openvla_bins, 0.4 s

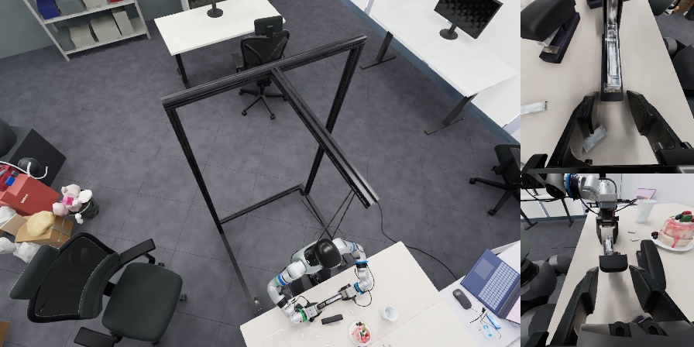R 340 777 1542, 88 -16 45, 38 81 -45, 43. L 499 748 1633, -69 58 43, -41 -81 43, 44. Camera 1800, 0 -49 -87

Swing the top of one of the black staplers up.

128 129 128 128 127 129 140 128 128 128 128 127 126 143
